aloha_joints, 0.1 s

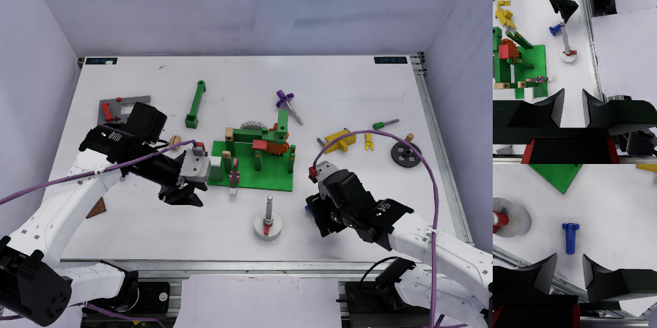R joints 39 55 26 -25 6 7, 187 -173 62, 50 28 -82, 50 -87 1, 50. L joints -22 71 65 -68 51 70, 180 117 210, -14 -78 -61, -99 17 1, 34. Camera -155 3 955, 48 2 -88, 0 -100 -2
[-0.386, 1.246, 1.140, -1.180, 0.886, 1.219, 0.41, 0.682, 0.965, 0.449, -0.434, 0.112, 0.121, 0.60]

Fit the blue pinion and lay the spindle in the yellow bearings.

[-0.386, 1.246, 1.140, -1.180, 0.884, 1.219, 0.42, 0.675, 0.974, 0.437, -0.370, 0.114, 0.131, 0.61]
